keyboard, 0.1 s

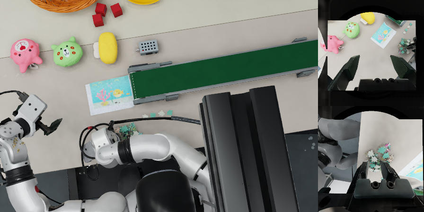R -120 1206 75, 20 98 3, -39 6 92, 28. L -306 1085 157, 41 77 49, 77 -1 -64, 76. Camera 1240, 0 99 16, 100 0 0

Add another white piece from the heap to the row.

R> w1 L> x1
